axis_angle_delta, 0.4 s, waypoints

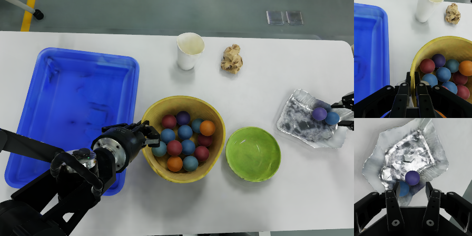R 377 -304 86, 32 24 -92, 79 46 39, 52. L 321 229 142, 54 -31 -78, -17 -95 26, 9. Camera 158 198 714, 30 -8 -95, -1 -100 8

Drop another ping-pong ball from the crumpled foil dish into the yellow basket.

right position: 1.4 1.3 -5.2; rotation: -0.43 0.53 0.73 0.2; gripper: 5.2
left position: 0.0 0.0 0.0; gripper: 0.0
